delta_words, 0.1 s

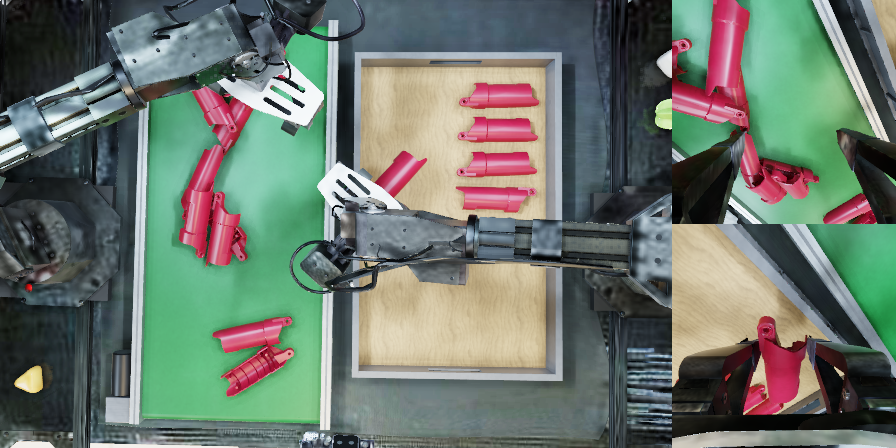R 36 774 58, 5 97 23, -73 -12 67, 40. L -107 697 174, 1 100 -1, 86 -1 -51, 64. Camera 885, -3 100 3, 100 3 0

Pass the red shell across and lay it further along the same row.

R right 33 up 3 away 11 tipnear 2 cw 7 tipright 1 close 40 L left 24 down 1 away 36 tipaway 3 cw 6 tipright 2
